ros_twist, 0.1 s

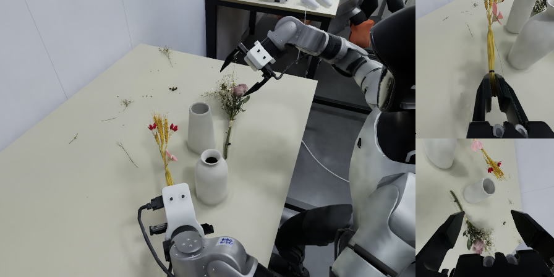R 350 -174 197, 58 43 -69, 81 -18 56, 80. L 352 169 87, 53 -63 -57, -78 -63 -3, 8. Camera 172 432 606, 28 -66 -70, -92 -38 0

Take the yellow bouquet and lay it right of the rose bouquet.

right_twist: {linear: {x: 0.014, y: -0.003, z: 0.014}, angular: {x: -0.24, y: -0.10, z: 0.11}}
right_gripper: {position: 0.074}
left_twist: {linear: {x: 0.067, y: -0.104, z: 0.079}, angular: {x: -0.07, y: -0.13, z: -0.13}}
left_gripper: {position: 0.000}
